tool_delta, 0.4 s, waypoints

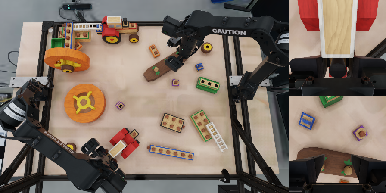R 166 729 307, 1 99 -13, -69 -9 -72, 54. L -151 729 -111, 0 100 0, 68 0 -74, 31. Camera 805, 0 98 20, 100 0 0

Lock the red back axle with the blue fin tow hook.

R555423502502516548501 L497499502501500501469
